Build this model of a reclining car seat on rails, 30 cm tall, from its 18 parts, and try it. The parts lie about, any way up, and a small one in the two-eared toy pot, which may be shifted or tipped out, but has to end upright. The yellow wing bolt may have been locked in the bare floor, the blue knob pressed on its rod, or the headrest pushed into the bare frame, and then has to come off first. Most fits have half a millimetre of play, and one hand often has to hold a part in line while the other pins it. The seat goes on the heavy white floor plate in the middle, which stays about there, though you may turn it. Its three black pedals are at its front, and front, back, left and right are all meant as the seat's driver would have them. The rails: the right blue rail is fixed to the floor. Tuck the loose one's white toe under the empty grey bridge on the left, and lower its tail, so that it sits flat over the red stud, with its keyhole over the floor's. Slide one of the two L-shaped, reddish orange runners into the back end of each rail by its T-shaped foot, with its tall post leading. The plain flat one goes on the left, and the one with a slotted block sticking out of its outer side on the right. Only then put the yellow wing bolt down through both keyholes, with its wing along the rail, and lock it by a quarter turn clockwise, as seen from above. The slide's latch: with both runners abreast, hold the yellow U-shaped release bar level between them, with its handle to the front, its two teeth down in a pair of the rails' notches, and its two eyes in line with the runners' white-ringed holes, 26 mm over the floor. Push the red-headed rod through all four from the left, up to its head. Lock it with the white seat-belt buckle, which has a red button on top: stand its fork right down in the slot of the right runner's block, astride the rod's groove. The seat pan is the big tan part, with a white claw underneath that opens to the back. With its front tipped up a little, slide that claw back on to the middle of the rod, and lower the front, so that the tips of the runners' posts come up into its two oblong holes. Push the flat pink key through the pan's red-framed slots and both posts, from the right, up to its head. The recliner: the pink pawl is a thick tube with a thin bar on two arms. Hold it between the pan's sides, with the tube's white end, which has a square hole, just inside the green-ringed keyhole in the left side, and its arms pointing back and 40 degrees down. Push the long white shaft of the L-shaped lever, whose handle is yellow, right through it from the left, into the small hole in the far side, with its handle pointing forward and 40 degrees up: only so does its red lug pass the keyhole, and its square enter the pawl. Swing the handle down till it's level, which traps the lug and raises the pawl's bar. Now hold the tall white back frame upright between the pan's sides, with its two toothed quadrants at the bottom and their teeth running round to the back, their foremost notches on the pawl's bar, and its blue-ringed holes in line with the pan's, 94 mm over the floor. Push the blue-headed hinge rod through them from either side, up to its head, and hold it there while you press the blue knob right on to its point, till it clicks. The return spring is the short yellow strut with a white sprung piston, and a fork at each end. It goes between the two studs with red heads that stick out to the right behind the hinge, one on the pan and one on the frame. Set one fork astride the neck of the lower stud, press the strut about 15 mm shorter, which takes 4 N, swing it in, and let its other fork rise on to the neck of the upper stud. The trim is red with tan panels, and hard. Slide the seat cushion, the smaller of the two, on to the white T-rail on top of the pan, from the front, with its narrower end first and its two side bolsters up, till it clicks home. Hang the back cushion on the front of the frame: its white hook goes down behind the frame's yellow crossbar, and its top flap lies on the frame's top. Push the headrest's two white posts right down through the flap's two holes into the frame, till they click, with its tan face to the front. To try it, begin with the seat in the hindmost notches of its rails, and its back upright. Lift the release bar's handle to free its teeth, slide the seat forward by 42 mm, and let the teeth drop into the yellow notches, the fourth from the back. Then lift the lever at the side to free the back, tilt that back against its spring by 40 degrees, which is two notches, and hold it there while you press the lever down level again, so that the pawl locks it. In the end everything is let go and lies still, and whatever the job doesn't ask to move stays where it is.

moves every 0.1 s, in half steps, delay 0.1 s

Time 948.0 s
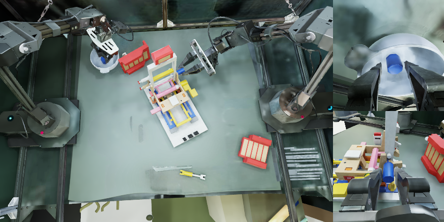C575 R507690342416534458455499589018 L427711369485598484571499430037

L494512496
L494508496
L494506496
L496504498
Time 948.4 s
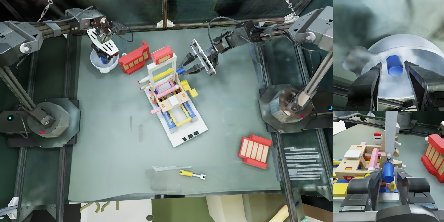C575 R507690342416534458455499589018 L426713368485597483571499430037

L496504498
L496504498
L496504498
L496504498
L496504498
L496504498
L496502498
L496502498
L496504498
L496504498
L496504498
L496504498
L496502498
L496502498
L498504498
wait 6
L500500500500500500462
L500498500500500500462
L500498500500500500475
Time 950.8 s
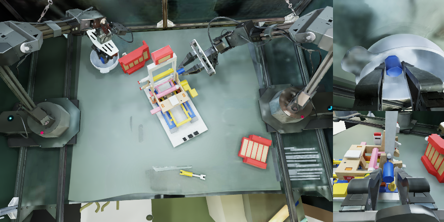C575 R507690342416534458455499589018 L426713368484597483571499430026

L500500498500500500475
L500498500500500500475
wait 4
L500490498
L500480500
L500458500
L506438504
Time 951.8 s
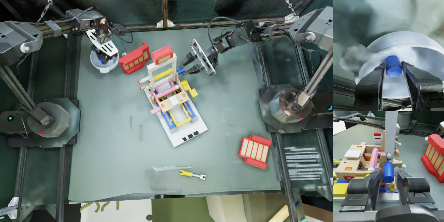C575 R507690342416534458455499589018 L425712367483597481571499430026

L507422508506500496490
L511416509506500494490
L518410501515498489490
L522406493523494485490
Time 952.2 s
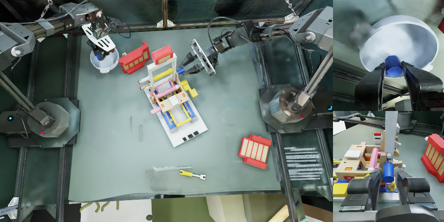C575 R507690342416534458455499589018 L425700367484597483572500431026

L531410478531492478490
L534418462534494474490
L539438454534494470490
L541454452532494468490
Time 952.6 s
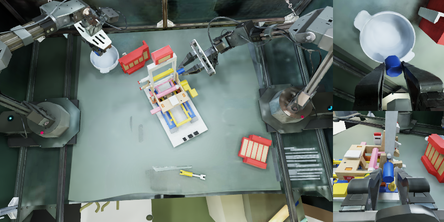C575 R507690342416534458455499589018 L430686362498600502577502436026

L541468450530496466490
L541472448528496464490
L543478449524498461490
L543484451523498459490
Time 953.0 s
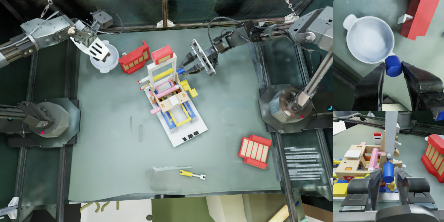C575 R507690342416534458455499589018 L436681353519596519580496440026

L541492450519498457490
L543500453517498457490
L543502453515500457490
L541502450511500457490
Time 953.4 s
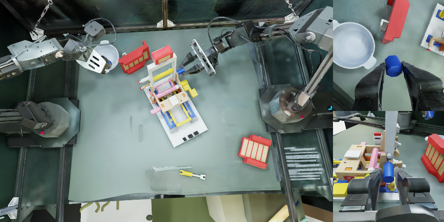C575 R507690342416534458455499589018 L443681344542586530579482441026

L535498450509500456490
L531498448507502456490
L529502450505502456490
L529506454503502458490
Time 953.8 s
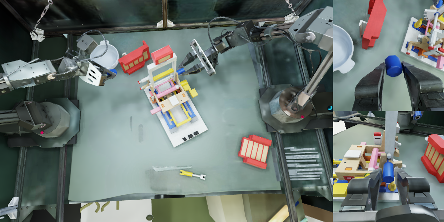C575 R507690342416534458455499589018 L448680335563570534572463441026

L538516462499502458490
L546526469497502460490
L542534473494500462490
L538536472494500462490
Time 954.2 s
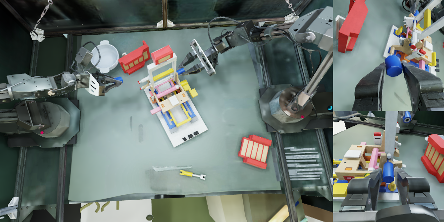C575 R507690342416534458455499589018 L454684330579552534561444444026

L526530468496504462490
L516522463496506462490
L516512467494504464490
L520508469494504464490
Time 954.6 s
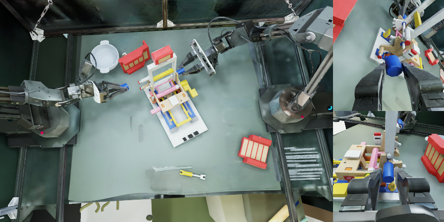C575 R507690342416534458455499589018 L458688325589532531545428447026

L525508480494504472490
L525508488495502480490
L523508491497502486490
L523506491499502488490
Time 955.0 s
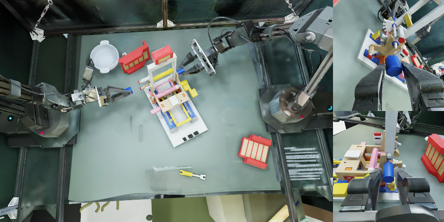C575 R507690342416534458455499589017 L462689322593520530533420450026

L522504495501502490490
L518500497500502492490
L518502495500502492490
L518504495500502492490
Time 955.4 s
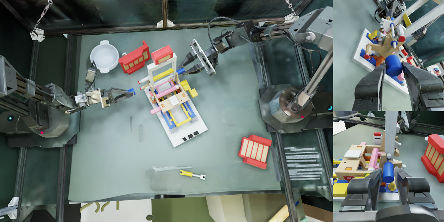C575 R507690342416534458455499589017 L464690322594516529529418451026

L518504493500502492490
L514500495500502494490
L508500495
L506500496
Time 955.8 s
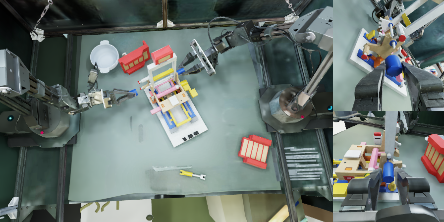C575 R507690342416534458455499589017 L466691322595513529526417452026

L506498496
L506500496
L506498496
L506500496
L506500496
L506500496
L504500496
L504500496
L504498496
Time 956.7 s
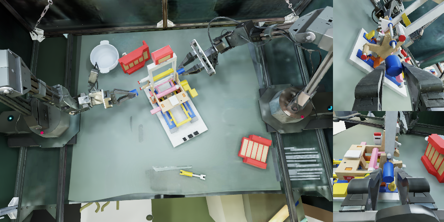C575 R507690342416534458455499589017 L466691322595513529526416452026

hold
hold
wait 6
L506500502
L510500505502502500490
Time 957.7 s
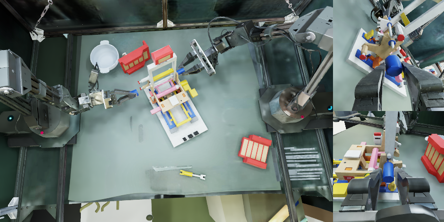C575 R507690342416534458455499589017 L467690321595512528525417451026

L516498507
L515500509500502500490
L515498513
L515500513500502498490
